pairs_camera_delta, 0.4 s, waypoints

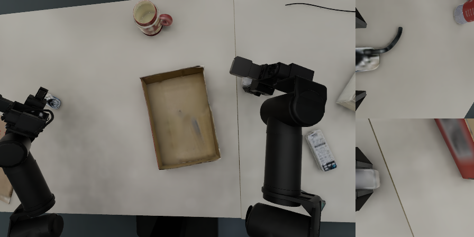R 251 -124 685, -10 -10 99, 29 -95 -7, 29. L -529 -67 741, -41 -36 84, 53 -84 -10, 84. Camera 739, -13 3 -99

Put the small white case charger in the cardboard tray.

R: position x=+0 y=-2 z=-2 rotation rx=+0.4 ry=-0.2 rz=+0.1 grip=-29 | L: position x=+1 y=+0 z=-1 grip=+1
